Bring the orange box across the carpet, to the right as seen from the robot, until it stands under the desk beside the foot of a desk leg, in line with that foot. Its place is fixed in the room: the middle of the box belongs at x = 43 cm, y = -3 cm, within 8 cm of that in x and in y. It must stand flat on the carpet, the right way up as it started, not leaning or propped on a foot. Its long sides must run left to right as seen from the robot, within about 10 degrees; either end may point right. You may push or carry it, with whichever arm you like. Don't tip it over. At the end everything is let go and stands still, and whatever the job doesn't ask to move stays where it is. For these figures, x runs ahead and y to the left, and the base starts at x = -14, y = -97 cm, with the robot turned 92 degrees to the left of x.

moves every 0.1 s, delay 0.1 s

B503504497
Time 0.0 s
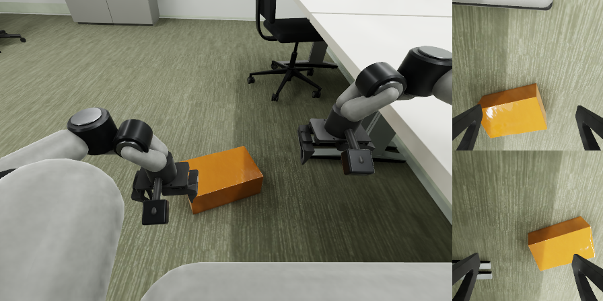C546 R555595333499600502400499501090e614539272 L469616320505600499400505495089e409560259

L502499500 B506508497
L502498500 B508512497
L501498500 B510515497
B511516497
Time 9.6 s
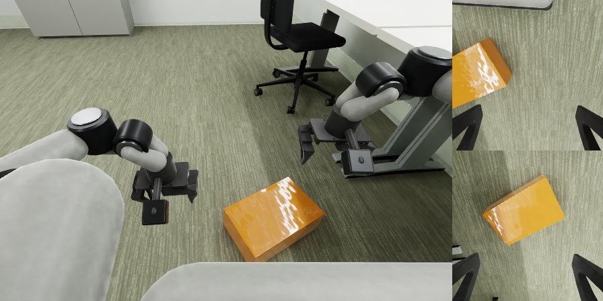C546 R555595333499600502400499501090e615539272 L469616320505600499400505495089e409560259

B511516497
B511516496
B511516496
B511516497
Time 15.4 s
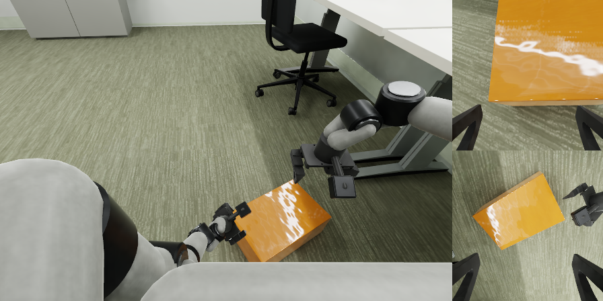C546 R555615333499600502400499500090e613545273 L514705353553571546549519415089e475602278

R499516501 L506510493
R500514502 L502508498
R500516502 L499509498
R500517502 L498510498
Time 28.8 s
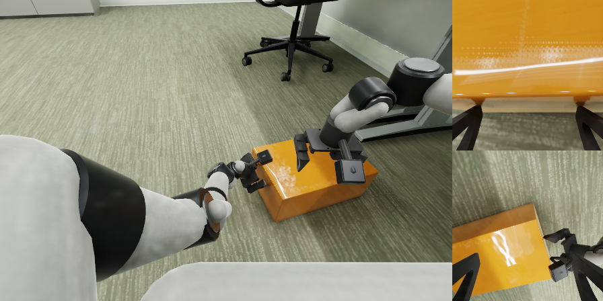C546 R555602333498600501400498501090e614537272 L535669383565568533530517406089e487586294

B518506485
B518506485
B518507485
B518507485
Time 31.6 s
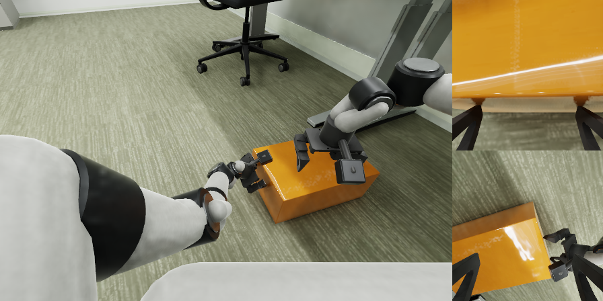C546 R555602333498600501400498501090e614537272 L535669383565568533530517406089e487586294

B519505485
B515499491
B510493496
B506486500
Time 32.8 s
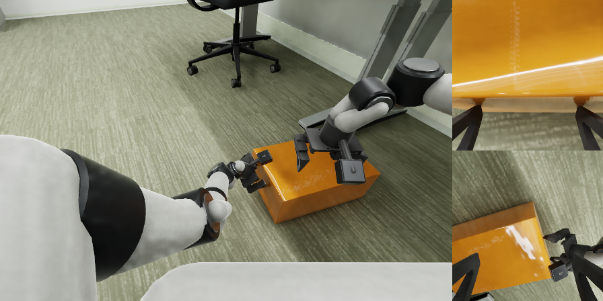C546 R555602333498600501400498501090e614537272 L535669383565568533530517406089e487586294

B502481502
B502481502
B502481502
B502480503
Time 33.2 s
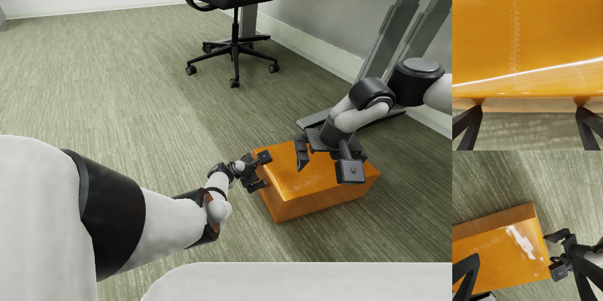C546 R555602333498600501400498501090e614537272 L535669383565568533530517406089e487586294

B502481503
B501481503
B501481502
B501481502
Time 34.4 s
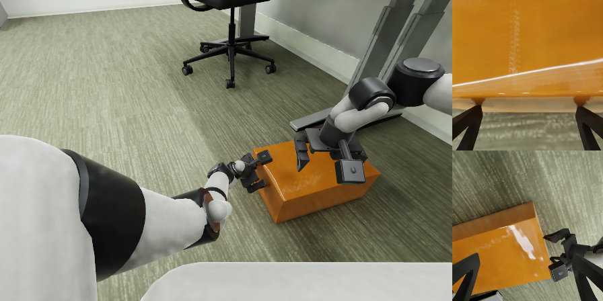C546 R555602333498600501400498501090e614537272 L535670383565568533530517406089e487586294

B502481503
B502481503
B501481503
B501481503
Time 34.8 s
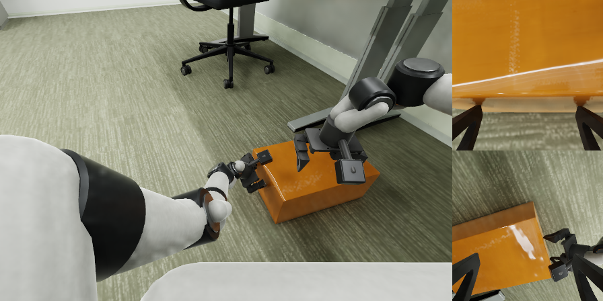C546 R555602333498600501400498501090e614537272 L535670383565568533530517406089e487586293

B501480502
B502480502
B502480502
B502481503
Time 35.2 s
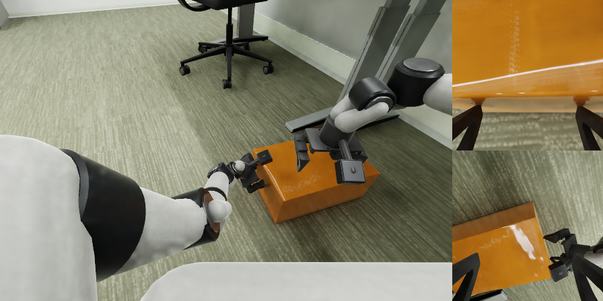C546 R555602333498600501400498501090e613537272 L535670383565568533530517406089e486586293

B502481503
B502481503
B502481502
B502481502
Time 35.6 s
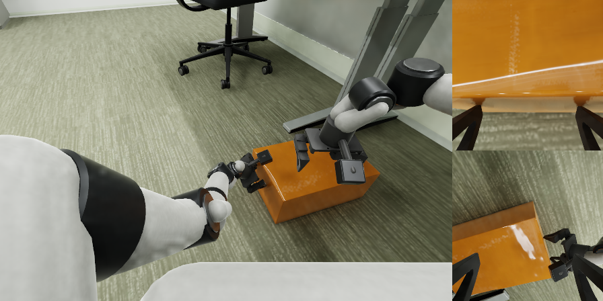C546 R555602333498600501400498501090e614537272 L535670383565568533530517406089e487586294

B502481502
B501481503
B501481503
B501481503
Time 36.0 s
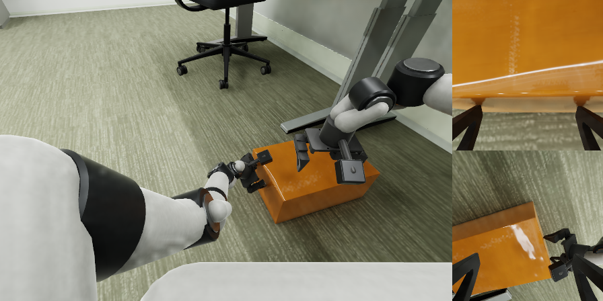C546 R555602333498600501400498501090e614537272 L535670383565568533530517406089e487586294

B502481502
B502481502
B502481502
B502481503
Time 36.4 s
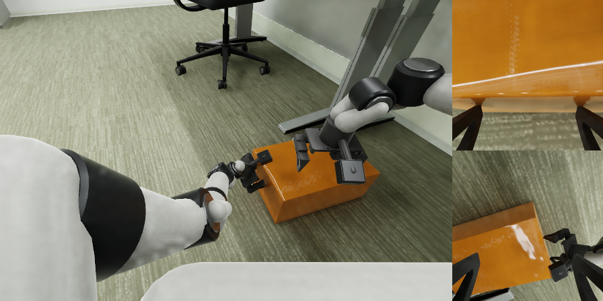C546 R555602333498600501400498501090e614537272 L535670383565568533530517406089e487586294

B502481503
B502481503
B502480503
B502480502
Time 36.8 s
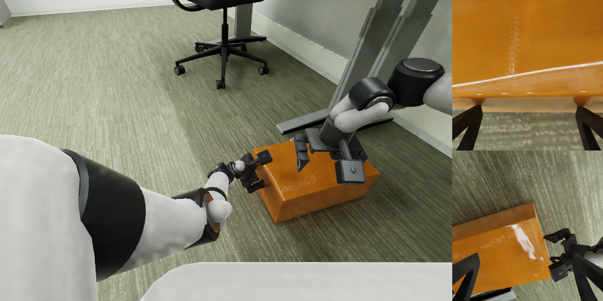C546 R555602333498600501400498501090e614537272 L535670383565568533530517406089e487586294

B501480502
B501481502
B501481503
B502481503
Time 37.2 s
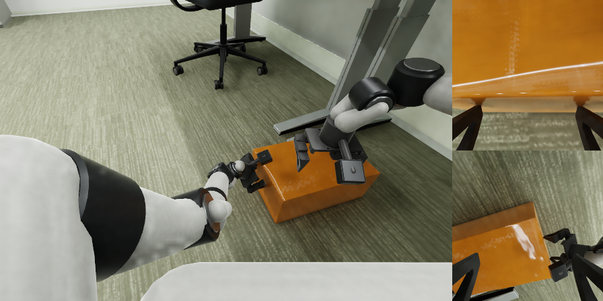C546 R555602333498600501400498501090e614537272 L535670383565568533530517406089e487586294

B502481503
B502481502
B502481502
B502481503
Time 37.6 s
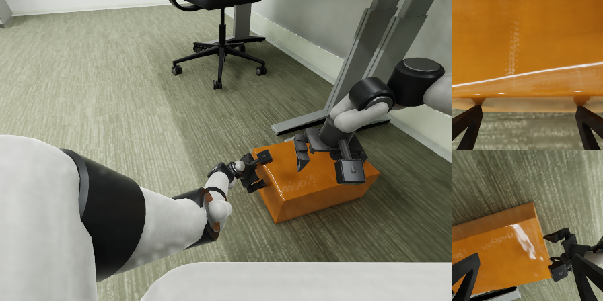C546 R555602333498600501400498501090e614537272 L535670383565568533530517406089e487586294

B502481503
B502481503
B501481502
B501481502
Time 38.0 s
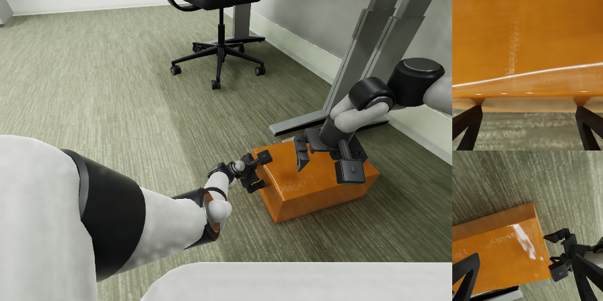C546 R555602333498600501400498501090e614537272 L535670383565568533530517406089e487586293

B501481502
B502481503
B502481503
B502481503
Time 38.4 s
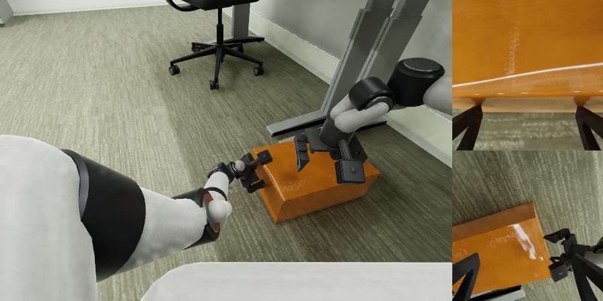C546 R555602333498600501400498501090e614537272 L535670383565568533530517406089e487586294

B502481502
B502481502
B502481503
B502481503
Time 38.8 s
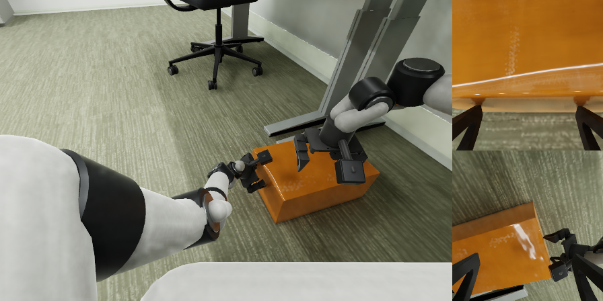C546 R555602333498600501400498501090e614537272 L535670383565568533530517406089e487586293

B501481503
B501481503
B501481502
B502480502
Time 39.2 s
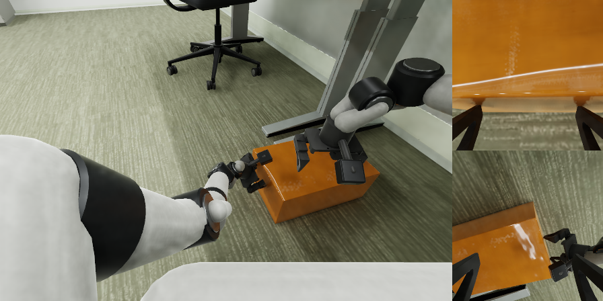C546 R555602333498600501400498501090e614537272 L535670383565568533530517406089e487586294

B502480502
B502480503
B502481503
B502481503
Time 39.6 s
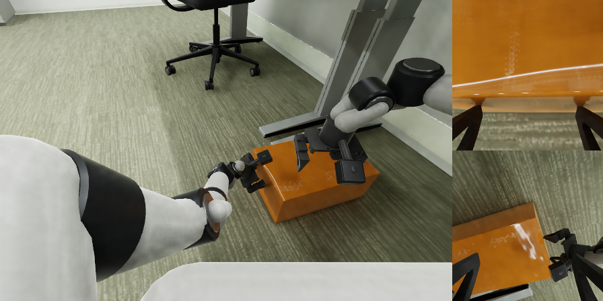C546 R555602333498600501400498501090e614537272 L535670383565568533530517406089e487586294

B502481502
B501481502
B501481502
B501481503
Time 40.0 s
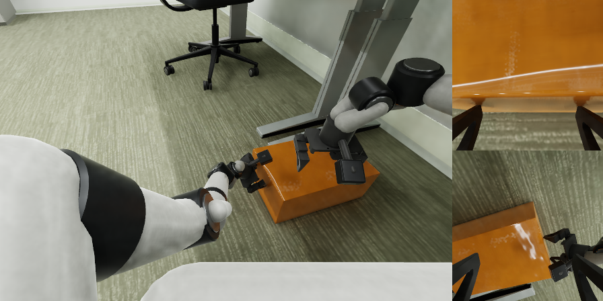C546 R555602333498600501400498501090e614537272 L535670383565568533530517406089e486586294

B502481503
B502481503
B502481502
B502481502
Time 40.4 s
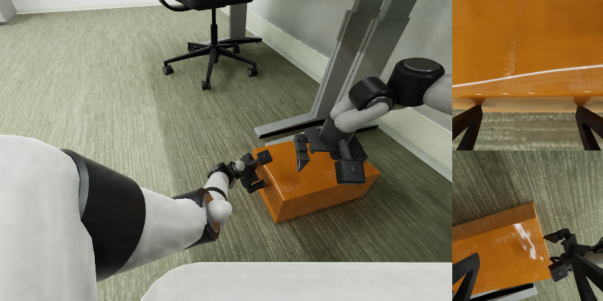C546 R555602333498600501400498501090e614537272 L535670383565568533530517406089e487586294

B502481503
B502481503
B501481503
B501481502
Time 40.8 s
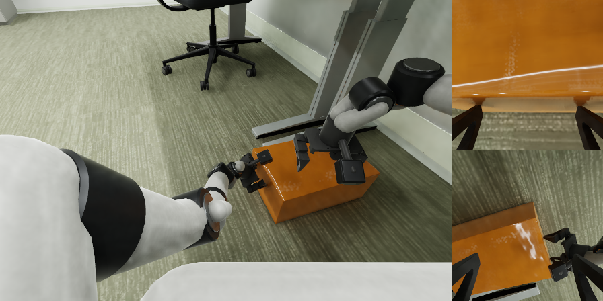C546 R555602333498600501400498501090e614537272 L535670383565568533530517406089e487586294

B501481502
B502481503
B502481503
B502481503
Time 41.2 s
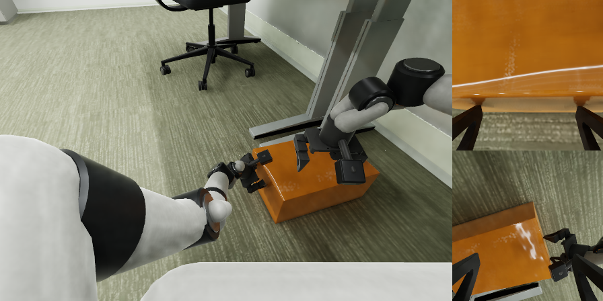C546 R555602333498600501400498501090e613537272 L535670383565568533530517406089e486586293

B501486501
B500490501
B500495500
hold
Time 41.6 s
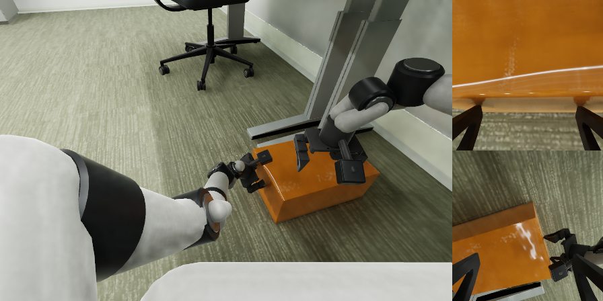C546 R555602333498600501400498501090e613537272 L535670383565568533530517406089e486586294

hold
hold
L496500501e498503499
L487498502499501498500e495508495
L474493503499502495500e491515489
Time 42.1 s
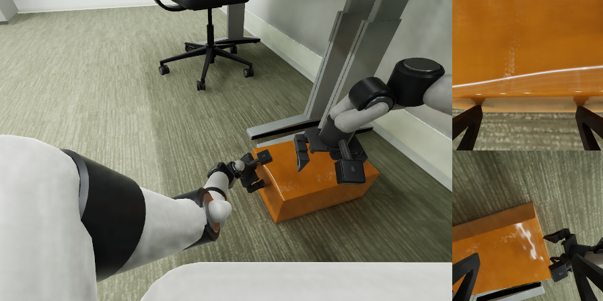C546 R555602333498600501400498501090e614537272 L535668383567567532529516406089e486588292

L461490501499502494500e486523482
L452490493499504495500e483527477
L454488485500507495500e484525476
L458484481501509496500e486522477
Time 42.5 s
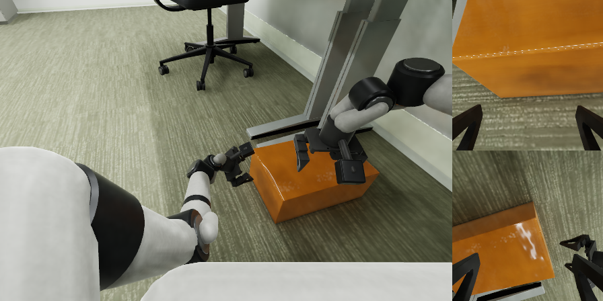C546 R555602333498600501400498501090e614537272 L519661383574561528524514404089e481595285

L464483479502509498500e487519478
L470486480502508500500e489515481
L482495484501506500500e493510487
L492501492e497505494
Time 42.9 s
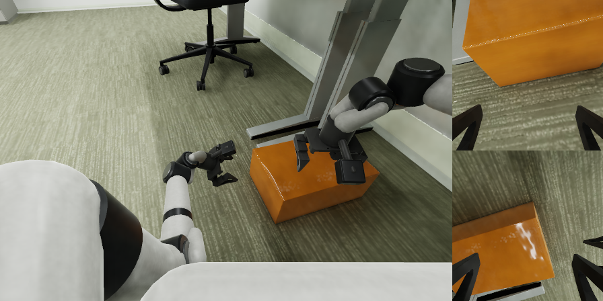C546 R555602333498600501400498501090e614537272 L508654376578559521514516402089e478601279

L496502497
L497502498
L498502498
L498502498
L498502499
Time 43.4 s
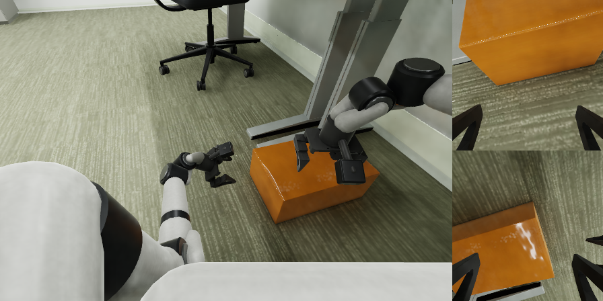C546 R555602333498600501400498501090e614537272 L508654376579558520513516402089e477601278

L498501499
L498501500
hold
hold
hold
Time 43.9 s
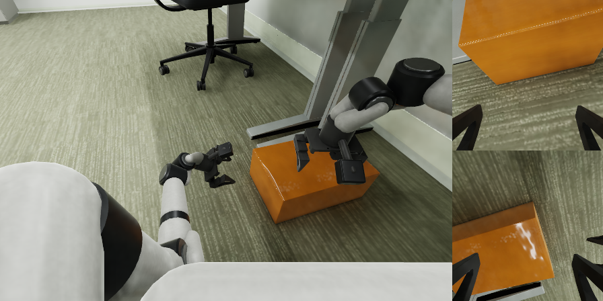C546 R555602333498600501400498501090e614537272 L507654376578558520513516402089e477601278

hold
hold
hold
hold
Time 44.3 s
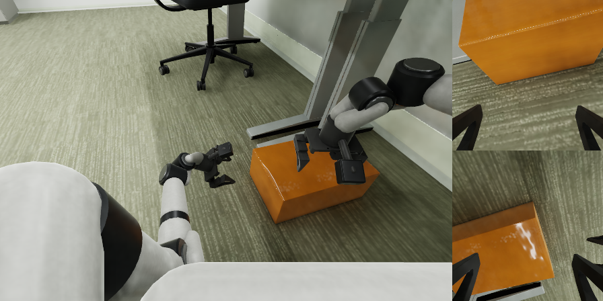C546 R555602333498600501400498501090e614537272 L507654376579558520513516402089e477601278

hold
hold
hold
hold
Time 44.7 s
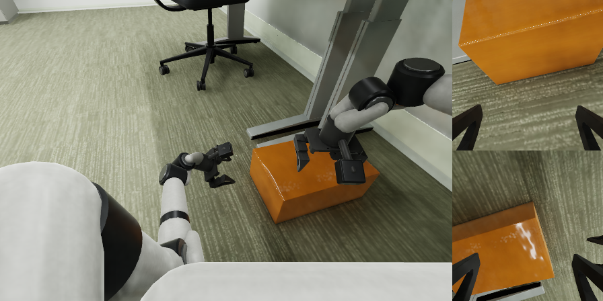C546 R555602333498600501400498501090e614537272 L507654376578558520513516402089e477601278

hold
hold
hold
hold
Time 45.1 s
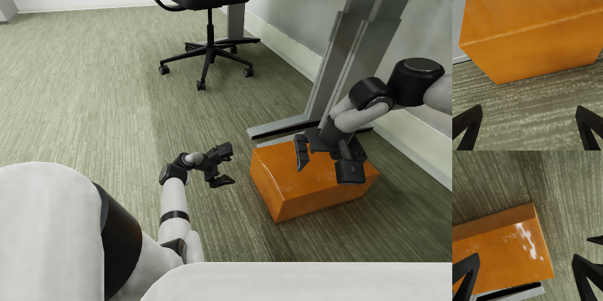C546 R555602333498600501400498501090e614537272 L507654376579558520513516402089e477601278

done
